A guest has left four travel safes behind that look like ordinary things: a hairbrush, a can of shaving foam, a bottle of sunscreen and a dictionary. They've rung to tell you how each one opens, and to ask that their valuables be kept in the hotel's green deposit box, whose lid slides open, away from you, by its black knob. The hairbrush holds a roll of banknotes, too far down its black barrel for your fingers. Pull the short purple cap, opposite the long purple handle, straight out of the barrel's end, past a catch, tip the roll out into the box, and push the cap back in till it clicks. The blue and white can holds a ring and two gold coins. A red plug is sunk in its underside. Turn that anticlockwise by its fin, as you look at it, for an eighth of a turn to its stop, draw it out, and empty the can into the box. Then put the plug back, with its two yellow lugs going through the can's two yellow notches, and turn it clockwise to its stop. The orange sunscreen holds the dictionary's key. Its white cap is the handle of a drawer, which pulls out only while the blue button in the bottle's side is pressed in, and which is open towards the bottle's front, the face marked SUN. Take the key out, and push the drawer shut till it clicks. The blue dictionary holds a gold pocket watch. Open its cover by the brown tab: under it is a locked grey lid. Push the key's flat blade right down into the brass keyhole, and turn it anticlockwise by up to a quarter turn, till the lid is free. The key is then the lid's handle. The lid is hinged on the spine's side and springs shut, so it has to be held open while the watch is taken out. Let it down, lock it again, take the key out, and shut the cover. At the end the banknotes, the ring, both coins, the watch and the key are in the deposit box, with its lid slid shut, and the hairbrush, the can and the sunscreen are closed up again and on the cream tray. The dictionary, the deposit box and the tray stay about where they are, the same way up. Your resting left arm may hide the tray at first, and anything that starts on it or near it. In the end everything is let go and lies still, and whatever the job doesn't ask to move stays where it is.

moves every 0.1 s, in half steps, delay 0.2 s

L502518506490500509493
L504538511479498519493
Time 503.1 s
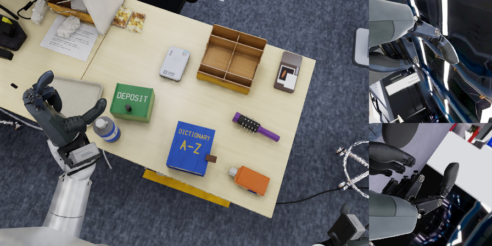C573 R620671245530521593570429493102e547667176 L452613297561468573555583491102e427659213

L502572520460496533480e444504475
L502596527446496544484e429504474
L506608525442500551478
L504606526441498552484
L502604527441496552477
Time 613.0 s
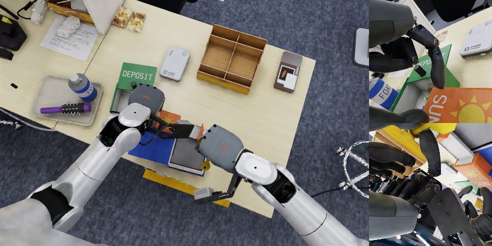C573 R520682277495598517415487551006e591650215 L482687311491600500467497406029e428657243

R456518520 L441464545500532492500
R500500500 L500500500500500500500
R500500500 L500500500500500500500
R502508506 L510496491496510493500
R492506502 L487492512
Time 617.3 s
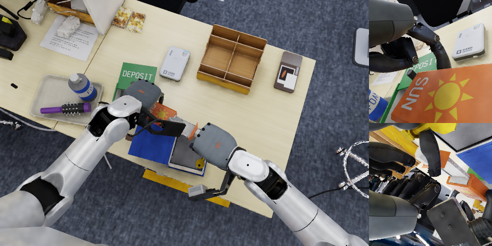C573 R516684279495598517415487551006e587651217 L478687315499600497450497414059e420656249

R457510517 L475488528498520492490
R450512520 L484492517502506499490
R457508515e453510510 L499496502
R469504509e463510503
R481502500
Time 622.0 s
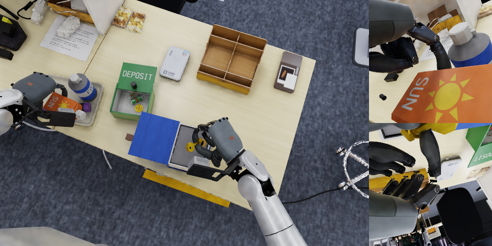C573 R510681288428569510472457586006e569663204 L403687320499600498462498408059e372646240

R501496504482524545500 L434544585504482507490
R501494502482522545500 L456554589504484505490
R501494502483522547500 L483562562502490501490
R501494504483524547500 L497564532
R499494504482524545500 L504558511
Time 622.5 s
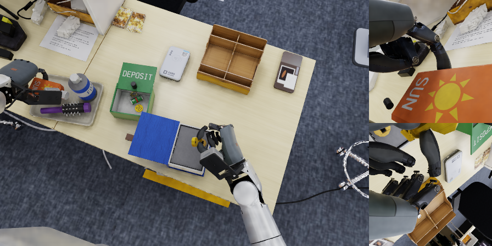C573 R512679290409536520507466594006e559665198 L383699339492600501476499403060e376643254

R499492504483524547500 L506544505
R499494504482522545500 L505524503
R499494504484522545500e472498490 L504512501
R499494502489516533500e488500495 L504504501
R498498501493508519500 L504504499
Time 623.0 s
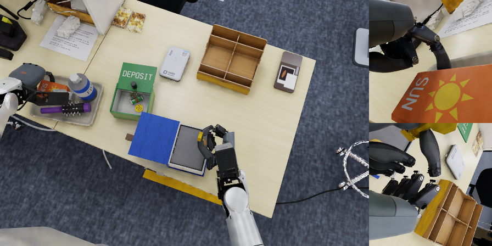C573 R513676291408502538538490592006e548666194 L383710341493600501477499403060e384642263

R500500500497504509500
hold
hold
hold
hold
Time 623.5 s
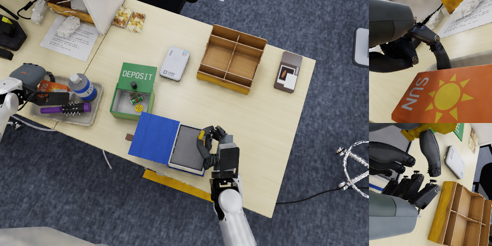C573 R513676292410492543544499590006e546665193 L383710341493600501477499403060e384642263

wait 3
L500498500501498502523
L500498500501498502523
L499500498500500500518
L498500499500500500505
L498492501
L500486500
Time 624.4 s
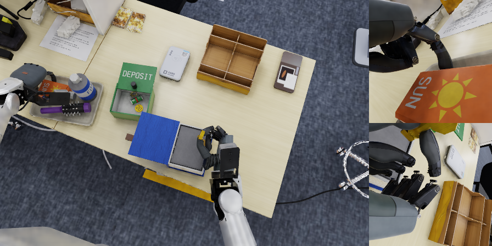C573 R513676292410492544544499590006e546665193 L384710341492600501477499403067e384642262

L498450494
L498416488
L497396484
L500394479
L520406475502510501500
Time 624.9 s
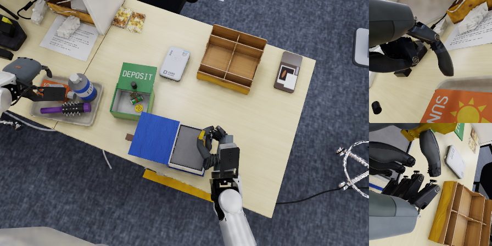C573 R513676292410492544544499590006e546665193 L385697340493600501478499403068e378642256

L540420473503518503500
L573444465506530505493
L599460461507540504493
L613474453507544504489
L614476455507546504492
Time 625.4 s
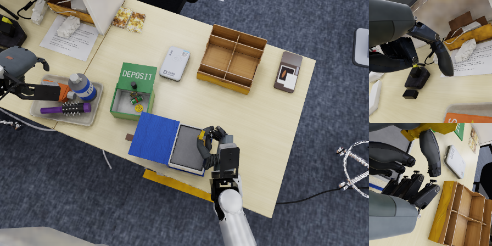C573 R513676292410492544544499590006e546665193 L394677335492600505466502406068e370641250

L616480454507546504489
L615478459509546503493
L617478458509546503490
L619480457509546503493
L621482459509548501489
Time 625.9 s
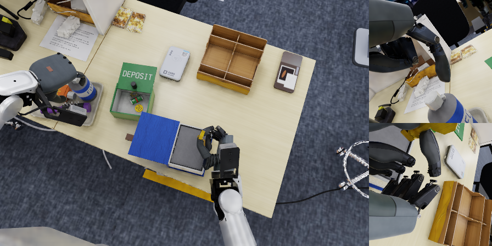C573 R513676292410492544544499590006e546665193 L426671323493599516428506430050e372641251

L621482459509548501493
L621482459509546501500
L621482457509546501500
L623484456511548501500
L621484459511548503500
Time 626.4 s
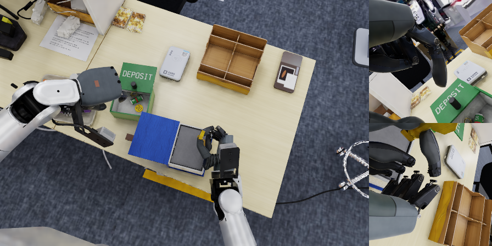C573 R513676292410492544544499590006e546665193 L456668312499597524406508466036e382641261

L621484459509548503500e570472564
L623484458509546501500e577464566
L620482461511546503500
L621482457511548501500
L619482457509546501500
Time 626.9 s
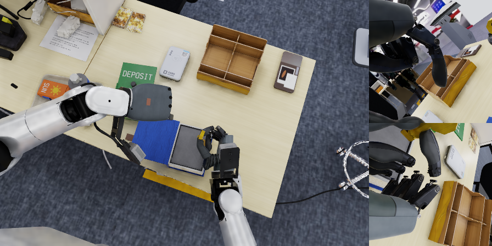C573 R513676292410492544544499590006e546665193 L486666301508595530401506508036e400637275

L614484457509544501500e605450535
L586486467507532502500e578450528
L554488484507520502500
L525494492504510501500
L509498495
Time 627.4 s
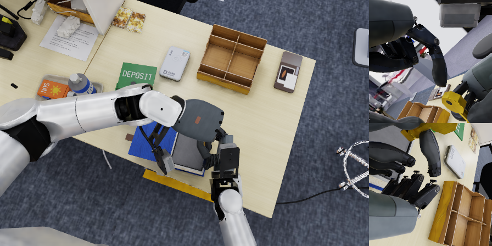C573 R513676292410492544544499590006e546665193 L512663291518593531410503542036e422629283

hold
hold
L499508498
L500514500
L500528500498500499500
L500538500e498500501
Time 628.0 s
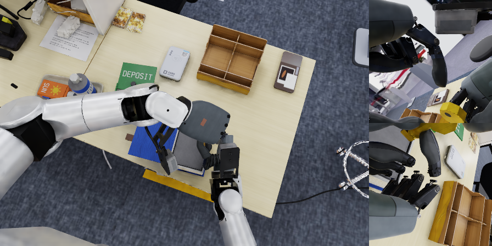C573 R513676292410492544544499590006e546665193 L514662291519593532411502545036e425627283

L498534499e497496503
L497520503
L497508505501500498466
L499504502499500498466
L498504501500498500493
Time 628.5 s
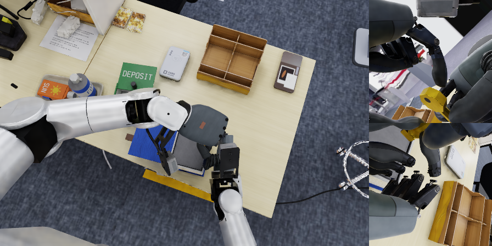C573 R513676292410492544544499590006e546665193 L514669291520593531411504546023e425628283

L498504501
hold
hold
hold
hold
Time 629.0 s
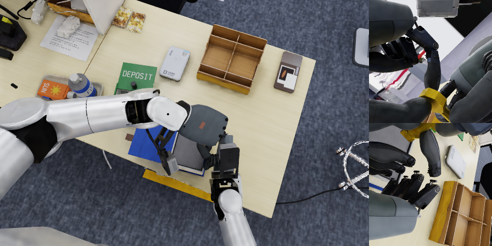C573 R513676292410492544544499590006e546666193 L514669291521593531411504546007e425628283

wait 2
R500498500500500500530
R500498500500500500530
R502498499500500500516
R502502499499500498505e520502504
R515504493e530506497
R529504487
R549508475500496494505
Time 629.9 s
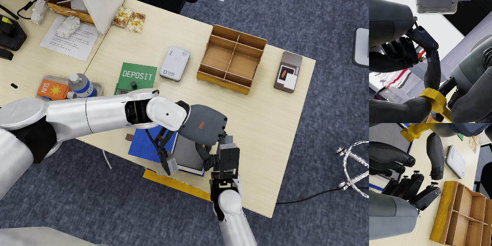C573 R514676291411492544544499590022e548666192 L513670291520593532411504545007e425628283

R563514466500492487505
R561522467506478465513
R548526471511466446512
R545524478514462437517 L504522501496490495498
R544522480514460435513 L511548503493478490498
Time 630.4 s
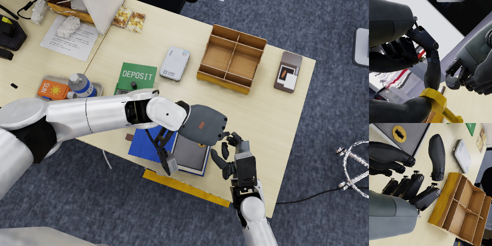C573 R525678285406506533532489594030e562667188 L513670291520593531411504545007e425629282

R542520481514460435517 L511564501491472490498
R541518483516460435513 L513564500493472490498
R539516484516460435509 L508552498496484493498
R539514484516460436505 L501540496497494497498
R538512486516460436500 L499520498
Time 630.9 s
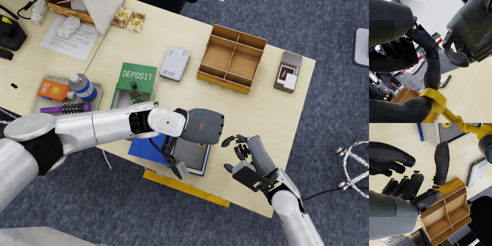C573 R533684279418557502483472595050e585662194 L516681292522592531405513527007e425636277

R536512487514460437500 L499510498
R534510488515460439500
R531508486515462441500
R522504491512472457500
R515500495508482472500
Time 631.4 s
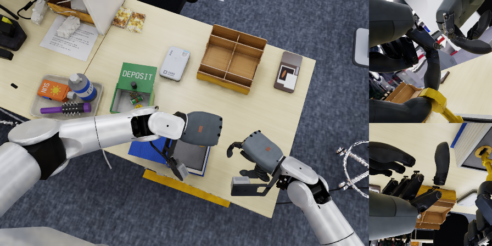C573 R541689274464593489437485576051e598652202 L516685292522593531404514526007e426638275

R507500496503490489500
hold
hold
R499504496
R499504496
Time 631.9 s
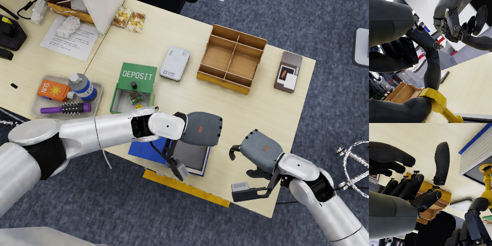C573 R544689273482598491427493568051e601648205 L516685292522593531404514526007e426638275

hold
hold
hold
L501502502499502502499
L501504504497504503499
hold
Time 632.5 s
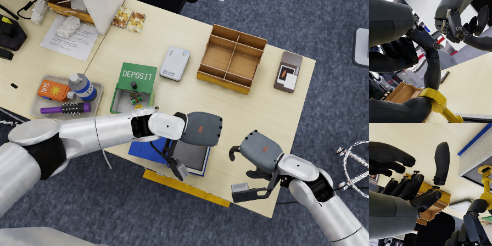C573 R544690273482598490427493568051e602648205 L516686292522593531404514526007e426638275

L501502502
L500504500
L500506500
L500506500
L500506500499502502499
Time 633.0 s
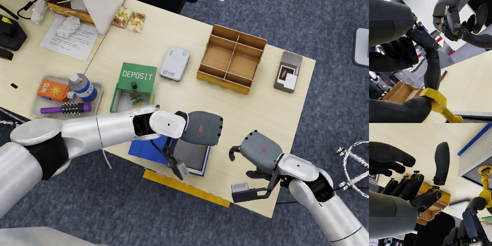C573 R544690273482598490427493568051e602648205 L516686293522593529405514527007e427637275

L500508500
L500506500
L500504500
L500506500
L500508500
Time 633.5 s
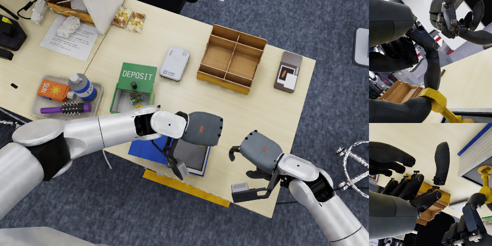C573 R544690273482598490427493568051e602648205 L516688293521593529405513527007e428637275

L498508499
L498506499
L500508500
L500508500
L499508498
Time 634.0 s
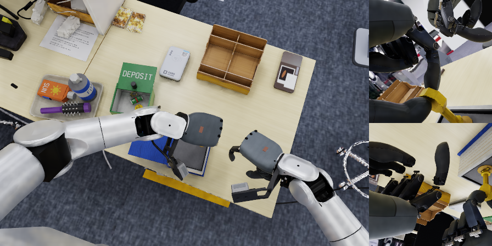C573 R544690273482598490427493568051e602648205 L516689293521593529405513527007e429638274

L498508499
L498506501
L500504500
hold
L500500500
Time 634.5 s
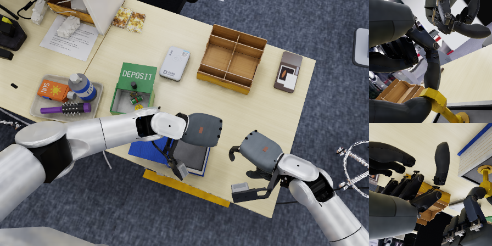C573 R544690273482598490427493568051e602648205 L516690293521593529405513528007e429638274

hold
L500498500
hold
L498500501500490500499
L498500501500480500499
L499500498499462498499
L499500498499446498499
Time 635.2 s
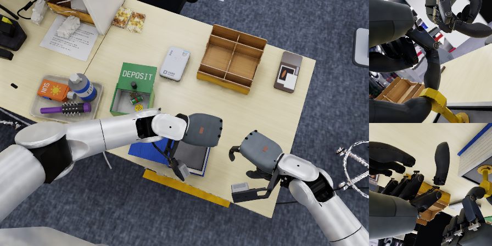C573 R544690273482598490427493568051e602648205 L516690293519593530403513523007e429639273

L499502496498440499499
L499502496498440499499
L499502496498440501499
L501502496498440501499
L500502494498440499499
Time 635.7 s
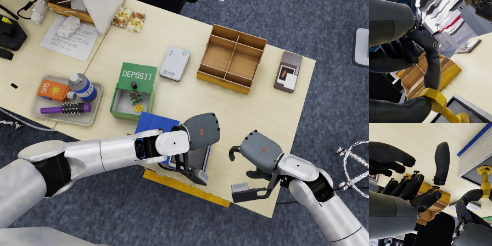C573 R544690273482598490427493568051e602648205 L516690293503593537405513473007e428647264

L502500493498440499499
L496492495491454486499
L491484497487470472499
L480476502484486455499
L470470505483496445499
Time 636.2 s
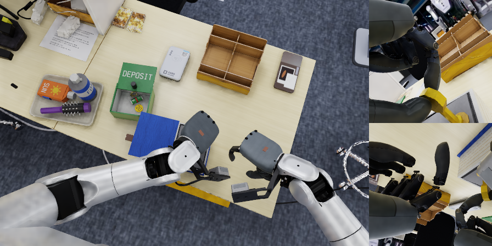C573 R544690273482598490427493568051e602648205 L516689293492594532429517431007e433653251

L459474510482500443499
L455478510482500443499e432522462
L451482511484500442499e441518457
L451486511484498442499
L449492511483500445499
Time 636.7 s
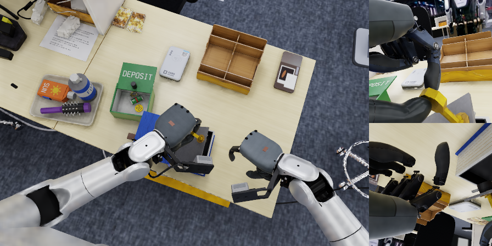C573 R544690273482598490427493568051e602648205 L508681295540590518446538425007e419658244

L449498511483500445499
L452504513485500444499
L454508512486500446499
L465508509489498464499
L478506505493498477499
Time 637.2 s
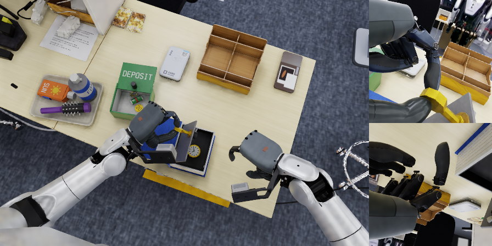C573 R544690273482598490427493568051e602648205 L496678298581559506470550419007e410660237

L489504504496500489499
L495502504
hold
hold
R494498502502514499500
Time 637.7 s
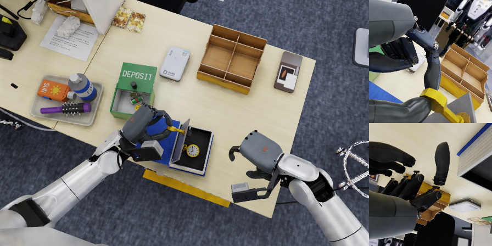C573 R544690273482598490427493568051e601649204 L493679298588546504478550416007e411660235

R488496502502526499500
R471494494501546502495
R463492495503566503495
R448494489504566505500
R444496488502564508500
R427500499502544506500
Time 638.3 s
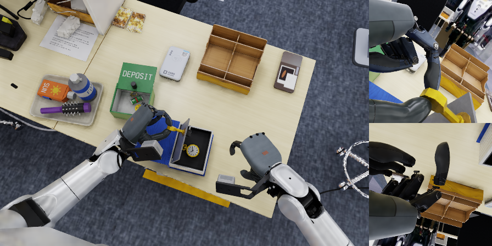C573 R540688275482598502460491591051e595655198 L492679299588546504478550416007e411660235

R412504506500524506500e391542494
R403508517499508504500e389532507
R397514519
R421520530507498502500
R452526540516498497500
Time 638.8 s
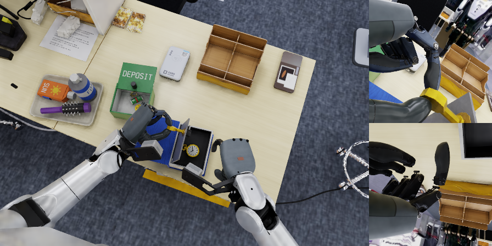C573 R523690277482598508487489599051e574665194 L492679299588546504478550416007e411660235

R475528535513500494500e455502510
R482522529511500495500e457502505
R483516514
R489512505
R494504502
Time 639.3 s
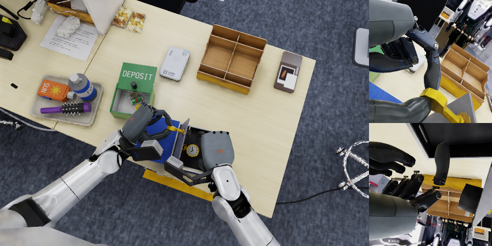C573 R513696285485597518486480597051e562665199 L492679299588546504478550416007e411660235

hold
hold
hold
R499502502499498498500
R497506503497496497500
R497508503495496497500
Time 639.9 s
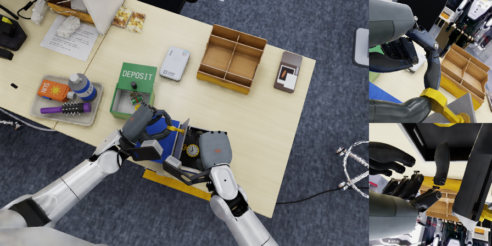C573 R512697285485597518486480597051e561665199 L492679299589546504478550416007e411660235

R497508503495496497500
R499506502
R499506502497496497500
R497506503496494495500
R495506504496494495500
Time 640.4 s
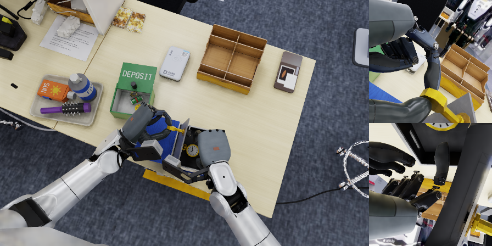C573 R512699286487598514482483597051e561665201 L492679299589546504478550416007e411660235

R495506506496494495500e490498507
R495504504499496496500
R496504501498498499500
R498510499495496497500
R498510499493496496500
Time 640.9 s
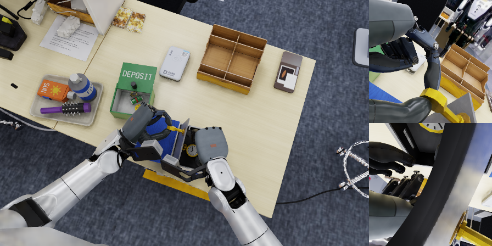C573 R511700287490599512477486596051e560664204 L492679299589546504478550416007e411660235

R498508501495496497500
R498504501
R498506501498500499500
R496508499496502499500
R496508499493502498500
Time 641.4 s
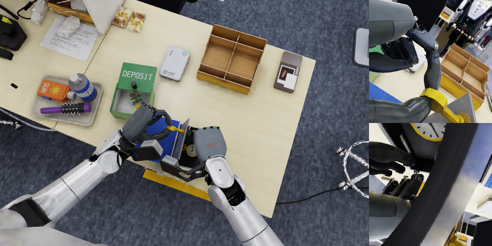C573 R511702287492599508474490596051e559663205 L492679299589546504478550416007e411660235

R500500500500500500500
R500500500500500500500
hold
hold
hold
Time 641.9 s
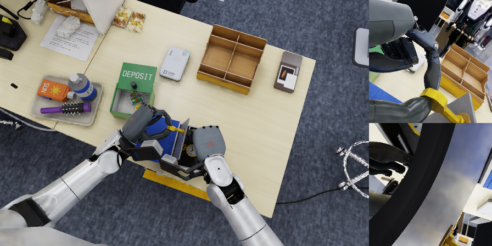C573 R510702287493600507475492596051e559663206 L492679299589546504478550416007e411660235

R498504499496500499460
R497506497494500500460
R498504499496500499467
R502502499498500499467
R502502499498500501467
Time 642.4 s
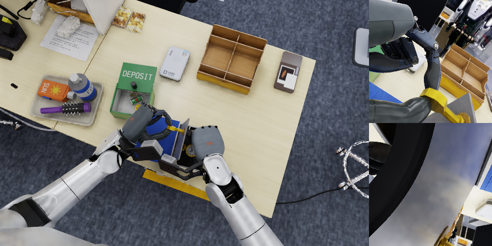C573 R510702287493600505474494596039e558663206 L492679299589546504478550416007e411660235

hold
R502504499
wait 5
R503500497
R505500494
R507496489501500504490
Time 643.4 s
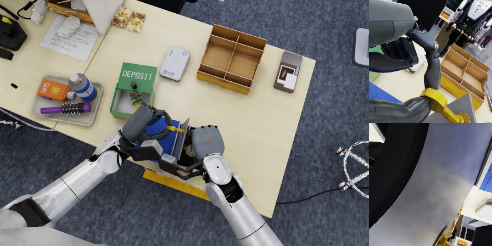C573 R509702287493600504474494596039e558663206 L492679299589546504478550416007e411660235

R509490487502498508490
R507486489500500506490
R506482492497502505490
R504480493498506507490
R506482492502510508490
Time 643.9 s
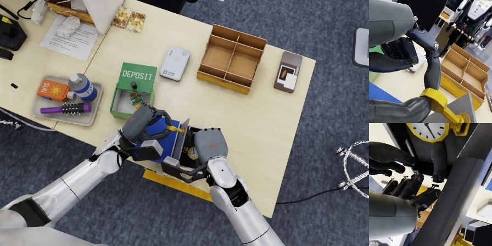C573 R511701285490599503474494596039e560664203 L492679299589546504478550416007e411660235

R501478489507514515490
R496474489510516520490
R501474483505514517490
R508474477498512513490
R529468470498506507490
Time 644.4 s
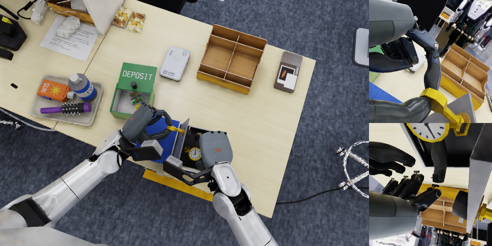C573 R512696283481598508484488598039e560665199 L492679299589546504478550416007e411660235

R543462464
R572472468e529506451
R590484472e535504452
R587490476498494513490
R578488482496484526490
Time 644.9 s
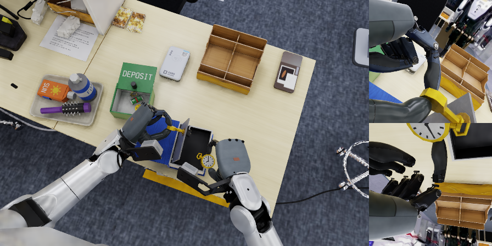C573 R523688276476597509489489599039e566667189 L492679299589546504478550416007e411660235

R573486492494472542490
R567484500493462552490
R569484506492462555490
R567482509492464555490
R551484509495476539490
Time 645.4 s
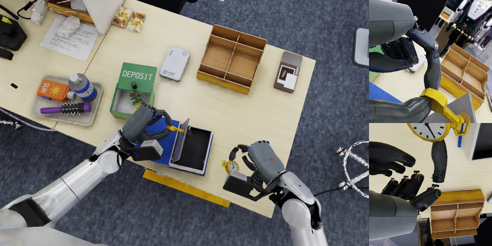C573 R539684272442581492470487594039e581664187 L492679299589546504478550416007e411660235

R536488510499484523490
R514492504499490511490
R506496506
R499496502
hold
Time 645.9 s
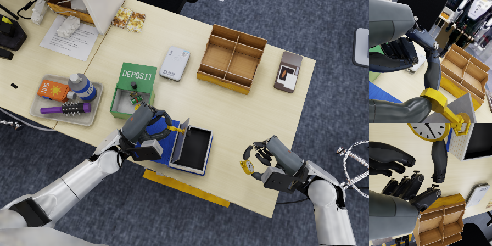C573 R549682272425563477458482589039e589659195 L492679299589546504478550416007e411660235

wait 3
L508498498503500510499
L515498495506500521499
L531498491510500539499
L541498490514500554499
L545502488516502560499
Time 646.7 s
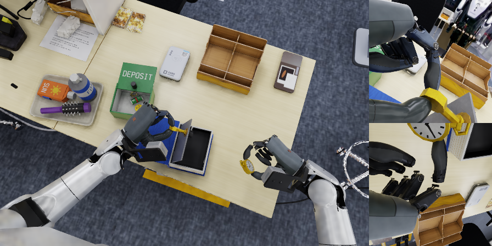C573 R548682272425563477457482589039e590659196 L494679298585553506474550417007e410660236

L545506488516502560499
L545512488516500560499
L546516488516500560499
L545522488516502560499
L543526489516502560499
